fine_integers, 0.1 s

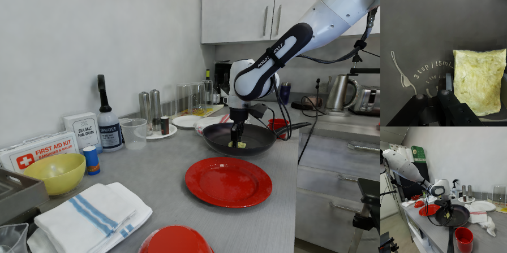R 634 -169 20, -1 0 -100, -3 100 0, 46. Camera 432 584 363, 47 -82 -32, -87 -49 -1
63439,-16858,2036,455,-31333,41,4586

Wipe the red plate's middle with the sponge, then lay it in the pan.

63549,-17016,2348,448,-31340,58,6814
